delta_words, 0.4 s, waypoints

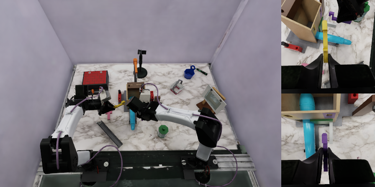R 23 843 432, -6 75 66, 100 4 5, 10. L -145 783 429, 87 40 29, 32 -2 -95, 9. Camera 954, 1 83 56, 100 -2 0

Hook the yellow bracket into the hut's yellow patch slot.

R right 7 down 2 away 11 tipaway 1 cw 1 tipright 2 close 10 L left 1 up 4 away 2 tipaway 1 close 9
